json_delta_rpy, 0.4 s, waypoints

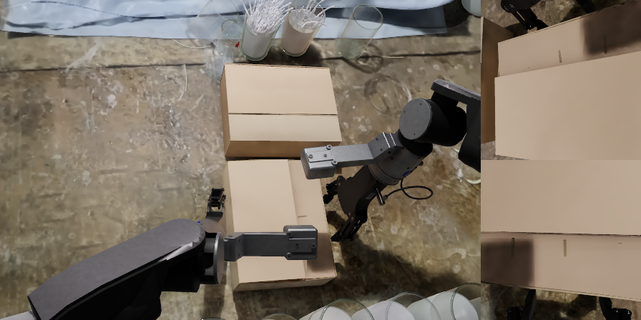R 404 -151 54, -21 28 -94, 97 -5 -23, 70. L 412 47 60, 43 -32 -84, -88 4 -47, 70. Camera 163 192 859, 40 -21 -89, -14 -97 17

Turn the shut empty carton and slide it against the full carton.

{"right": {"position": {"x": -0.5, "y": 0.4, "z": -1.2}, "rotation": {"roll": -0.6, "pitch": 0.9, "yaw": 0.0}, "grip": 1.00}, "left": {"position": {"x": -2.3, "y": 2.1, "z": -9.3}, "rotation": {"roll": 1.5, "pitch": -1.1, "yaw": 0.7}}}
